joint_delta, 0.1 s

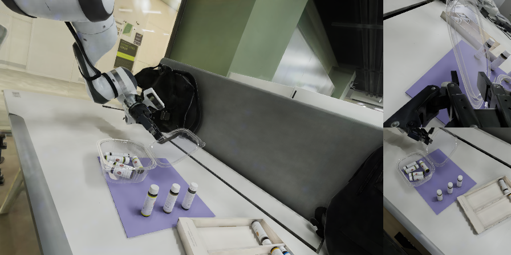R joints 47 78 -15 -52 -40 83 -75, 609 194 91, 9 -95 -31, -86 -23 46, 30. Camera 127 -320 345, 76 61 -24, 65 -68 34

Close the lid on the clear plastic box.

R508502486520531477642499
